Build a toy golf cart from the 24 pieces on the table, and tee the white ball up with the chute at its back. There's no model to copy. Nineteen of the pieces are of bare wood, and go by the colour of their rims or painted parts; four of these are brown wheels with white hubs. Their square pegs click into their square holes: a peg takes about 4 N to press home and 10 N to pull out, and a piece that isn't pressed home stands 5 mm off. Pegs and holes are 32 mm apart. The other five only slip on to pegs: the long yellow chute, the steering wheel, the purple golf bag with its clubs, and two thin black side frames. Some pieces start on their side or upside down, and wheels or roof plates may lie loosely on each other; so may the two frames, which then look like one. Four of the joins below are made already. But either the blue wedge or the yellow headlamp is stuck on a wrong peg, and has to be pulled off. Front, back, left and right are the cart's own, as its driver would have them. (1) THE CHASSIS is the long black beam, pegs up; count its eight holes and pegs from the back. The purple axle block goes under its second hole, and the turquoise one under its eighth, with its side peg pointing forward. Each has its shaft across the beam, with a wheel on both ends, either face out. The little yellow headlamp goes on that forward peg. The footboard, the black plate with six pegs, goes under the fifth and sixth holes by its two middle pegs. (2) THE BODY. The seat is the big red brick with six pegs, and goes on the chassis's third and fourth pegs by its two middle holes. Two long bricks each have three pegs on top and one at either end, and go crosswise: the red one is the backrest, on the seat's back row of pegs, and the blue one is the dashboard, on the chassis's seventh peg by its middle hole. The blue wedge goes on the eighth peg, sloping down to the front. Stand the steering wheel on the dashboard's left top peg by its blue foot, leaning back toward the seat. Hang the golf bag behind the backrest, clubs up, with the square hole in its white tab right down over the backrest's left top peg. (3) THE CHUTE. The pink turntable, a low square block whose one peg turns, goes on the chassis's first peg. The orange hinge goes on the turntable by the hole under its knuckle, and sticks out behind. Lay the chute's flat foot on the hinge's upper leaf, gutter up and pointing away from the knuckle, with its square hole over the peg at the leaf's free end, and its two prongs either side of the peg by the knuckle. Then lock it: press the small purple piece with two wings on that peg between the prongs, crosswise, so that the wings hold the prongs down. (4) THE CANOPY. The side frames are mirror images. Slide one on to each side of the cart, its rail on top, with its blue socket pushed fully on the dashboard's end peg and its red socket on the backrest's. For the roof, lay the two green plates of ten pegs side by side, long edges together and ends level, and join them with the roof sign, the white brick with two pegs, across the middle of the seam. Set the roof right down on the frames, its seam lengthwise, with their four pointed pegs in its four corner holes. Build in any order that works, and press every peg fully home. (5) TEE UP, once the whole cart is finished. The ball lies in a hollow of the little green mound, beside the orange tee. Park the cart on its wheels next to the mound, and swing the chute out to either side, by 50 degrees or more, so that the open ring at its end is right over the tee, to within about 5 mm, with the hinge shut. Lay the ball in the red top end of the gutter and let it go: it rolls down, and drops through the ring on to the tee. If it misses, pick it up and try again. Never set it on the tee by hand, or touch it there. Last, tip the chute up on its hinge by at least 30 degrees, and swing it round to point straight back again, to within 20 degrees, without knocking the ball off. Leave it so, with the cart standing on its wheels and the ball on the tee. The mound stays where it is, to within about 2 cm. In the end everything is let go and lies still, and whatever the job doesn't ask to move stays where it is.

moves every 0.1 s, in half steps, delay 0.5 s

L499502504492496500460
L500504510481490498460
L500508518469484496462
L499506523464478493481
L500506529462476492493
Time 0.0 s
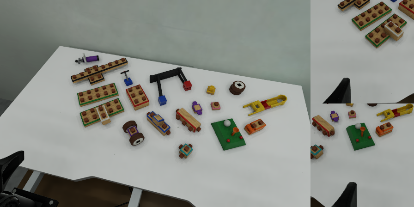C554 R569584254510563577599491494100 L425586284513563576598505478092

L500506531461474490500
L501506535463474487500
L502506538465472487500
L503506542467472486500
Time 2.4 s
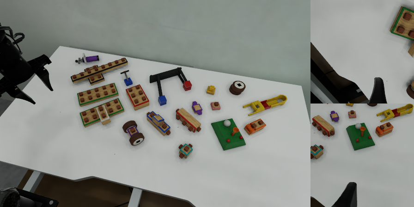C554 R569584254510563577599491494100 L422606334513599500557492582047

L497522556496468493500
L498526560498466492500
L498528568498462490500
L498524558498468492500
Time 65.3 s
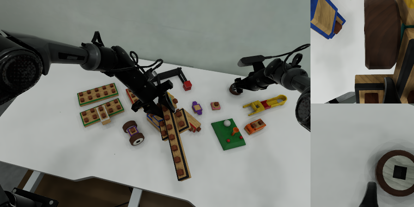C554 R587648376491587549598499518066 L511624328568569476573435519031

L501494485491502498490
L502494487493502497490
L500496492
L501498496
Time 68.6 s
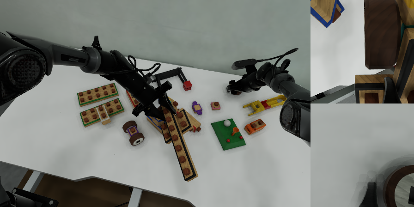C554 R585656381490587548598500521052 L512624326571565473571434526031

hold
hold
hold
hold
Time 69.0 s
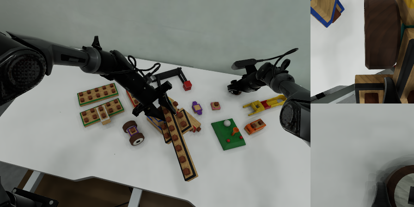C554 R585656381490587548598500521051 L512624326571565473571434526031

R500472498 L504502497498498500490
R500444498 L507506494494498499490
R488422490499498504490 L505504497
R479408486500498508490 L504502497
R472410483498498513490
R456424474495496517490
R442434467495494524490
R435442462495494526490
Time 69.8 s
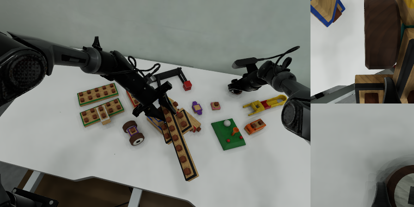C554 R584649380489587548598501522051 L512625326571565472571435528031

R430448459493492528490
R428452458494492530490
R428456458494492530490
R426460456494492530490
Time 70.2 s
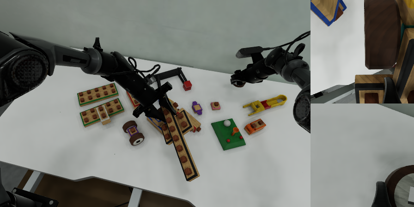C554 R578637375480587545597510523051 L512625326571565472570435529031

R423460454494490530490
R423464454496490529490
R421466453494490532490
R421468453494490532490
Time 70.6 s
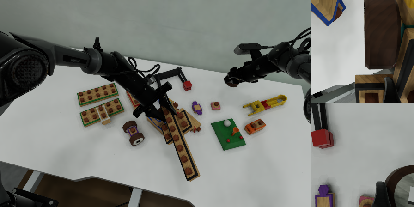C554 R569631369468585541594523525051 L512625326571564472570435529031

R423468454494492532490
R423470452494492532490
R423470452495492534490
R425472454496490531490
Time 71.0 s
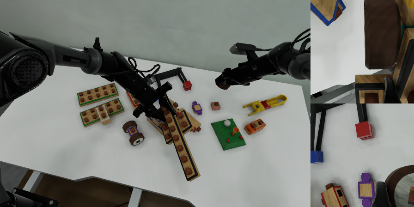C554 R557627362453581536588538528051 L512625326571564472570435529031

R423474454496490531490
R425474454496490531490
R430476457496492529490
R449478470497494523490
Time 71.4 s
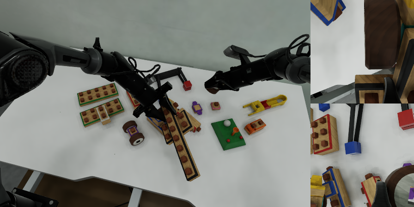C554 R545623354439573530579554529051 L513625326571564472570435529031

R456486476500496518490
R463490481501496514490
R465494481500496512490
R468494484500498510490
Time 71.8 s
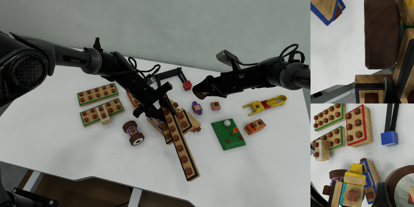C554 R532621346426563524568567530051 L513625326571564472570435529031

R472494485500498510490
R477494488500498510490
R480494490502498508490
R480494490500498508490
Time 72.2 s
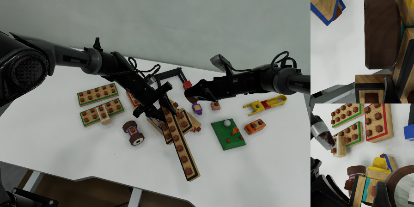C554 R527621343422559522563571530051 L513625326571564472570435529031

R479496488500498508490
R484494491500500508490
R489494494501500506490
R493494497
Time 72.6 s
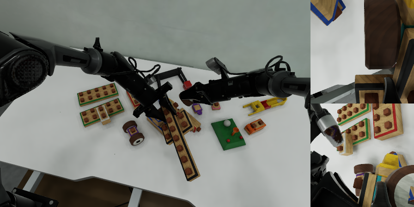C554 R524622342421557522561573530051 L513625326571564472570435529031

R495494497
R495494497
R496494499
R498494498
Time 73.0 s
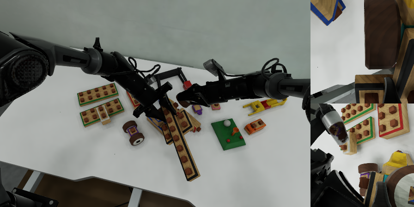C554 R522622340420556521560574530051 L513625326571564472570435529031

R498494498
R498494498
R500496500
R500496500
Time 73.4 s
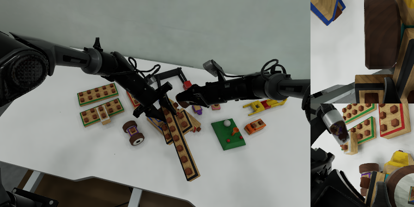C554 R522622340419555522559575530051 L513625326571564472570435529031

hold
hold
hold
hold
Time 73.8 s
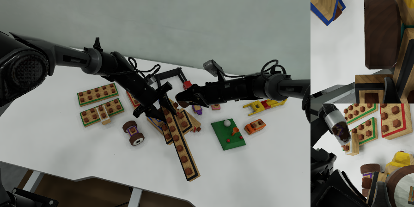C554 R521622340419554522558575531051 L513625326571564472570435529031

hold
R496504499498500500490
R492508500496500499490
R491510498
R491512498
R491514498
R496514499
R498514500
R500514502
